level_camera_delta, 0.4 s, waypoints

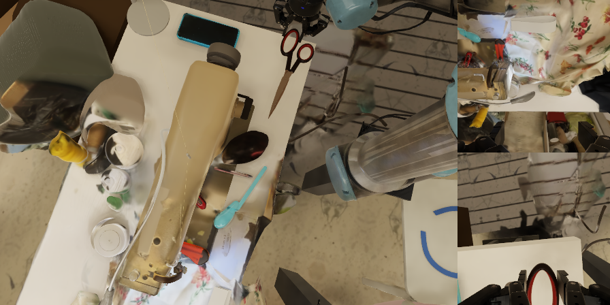R 171 773 457, -3 100 -6, 92 0 -39, 41. L -97 402 -275, -46 87 16, -30 2 -95, 88. Camera 841, 0 98 18, 100 0 0

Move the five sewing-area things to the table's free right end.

R495525495502492499459
